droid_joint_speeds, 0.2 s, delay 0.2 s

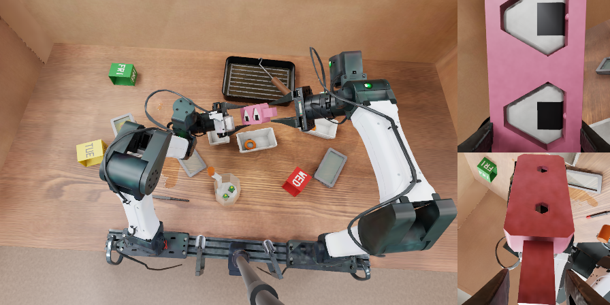R joints 9 93 88 -63 -53 79, 327 -71 280, 11 82 -56, -83 -24 -51, 39. L joints -15 112 44 67 60 31, 370 3 172, 26 -97 0, -84 -22 -50, 52. Camera -19 39 858, 37 1 -93, 6 -100 1

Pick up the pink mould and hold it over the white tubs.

[0.06, 0.00, -0.06, 0.13, 0.02, 0.09, 0.58, 0.00, 0.00, 0.00, 0.00, 0.00, 0.00, 0.88]
